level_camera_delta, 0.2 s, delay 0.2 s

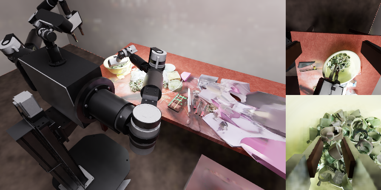R -228 793 1163, -28 72 64, 91 -1 41, 23. L -480 558 1193, 9 98 19, 39 -21 90, 74. Camera 872, 0 70 71, 100 0 0

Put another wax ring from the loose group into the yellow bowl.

R500501500499500500511 L500500500500500500499
